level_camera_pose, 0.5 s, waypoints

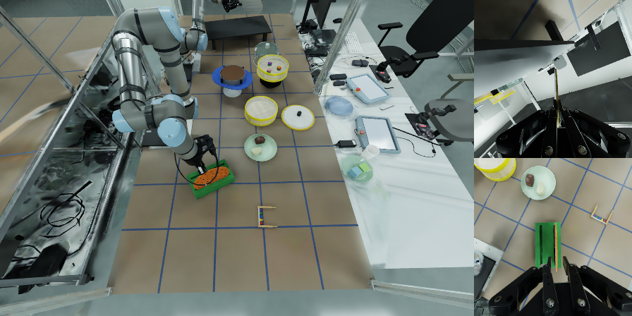R -156 747 373, 15 98 9, 46 1 -89, 30. L 25 769 1977, 88 0 -47, 41 -48 78, 6. Camera 998, -1 87 49, 100 1 0
R461687343515598509546501411030 L506692744588500453541452578006

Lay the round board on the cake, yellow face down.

R461686343515598508546500411030 L506692744588500453540554574000
